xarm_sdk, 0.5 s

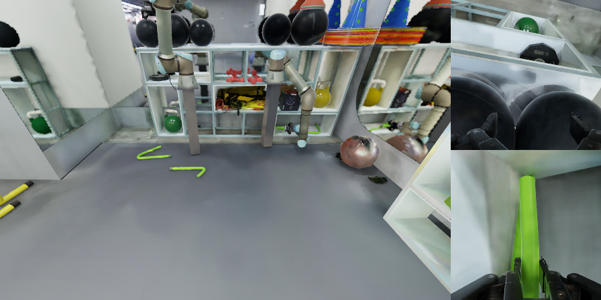R 202 -699 53, 90 -15 -41, 39 -17 91, 23. L 373 590 1046, 49 0 -87, 1 100 1, 88. Camera -1538 341 971, 83 -15 -54, -18 -98 -1
right.set_servo_cartesian([201.9, -698.9, 53.0, 114.5, -5.1, 78.0])
right.set_gripper_position(226)
left.set_servo_cartesian([372.9, 590.1, 1045.9, 179.3, 29.5, 179.2])
left.set_gripper_position(850)

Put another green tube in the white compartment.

right.set_servo_cartesian([204.5, -698.6, 47.0, 114.5, -5.2, 78.1])
right.set_gripper_position(1)
